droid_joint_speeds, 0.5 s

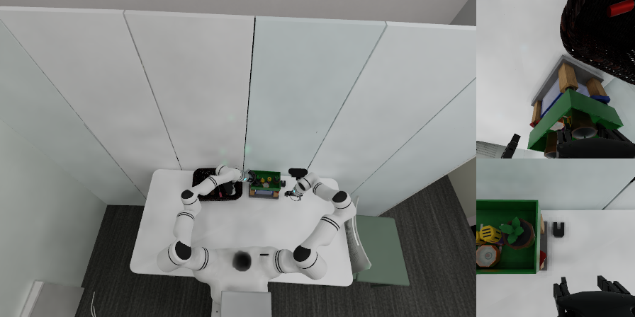R joints 67 64 9 74 -82 43 38, 414 -293 112, 21 0 -98, 0 -100 0, 51. L joints -75 -106 -54 -40 -85 46 30, 487 -83 156, 29 -53 -79, 88 47 1, 41. Camera -141 22 1462, 50 1 -86, 3 -100 1

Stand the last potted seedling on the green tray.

[0.00, -0.14, -0.04, 0.25, -0.09, -0.05, 0.17, 0.17, 0.02, 0.08, 0.02, -0.15, 0.03, 0.04, -0.12, 0.05]
